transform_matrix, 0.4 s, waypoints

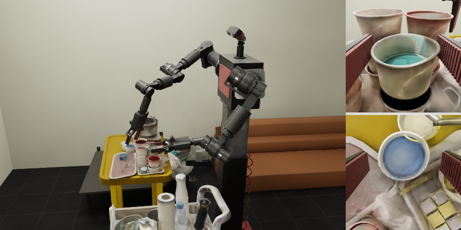R 584 -3 65, 34 -17 -93, -59 -81 -7, 80. L 462 156 94, 99 -3 -12, -3 -100 -1, 71. Camera 514 1774 883, -10 -93 -34, -99 11 0
right matrix: 0.736 -0.587 0.337 0.584 -0.566 -0.807 -0.168 -0.003 0.370 -0.067 -0.926 0.065; gripper: 0.080
left matrix: 0.119 -0.034 0.992 0.462 -0.011 -0.999 -0.033 0.156 0.993 -0.007 -0.119 0.094; gripper: 0.071

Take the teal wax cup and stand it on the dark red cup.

right matrix: 0.785 -0.520 0.336 0.599 -0.496 -0.853 -0.161 -0.007 0.370 -0.040 -0.928 0.037; gripper: 0.075
left matrix: 0.120 -0.042 0.992 0.460 -0.013 -0.999 -0.040 0.156 0.993 -0.008 -0.120 0.077; gripper: 0.085
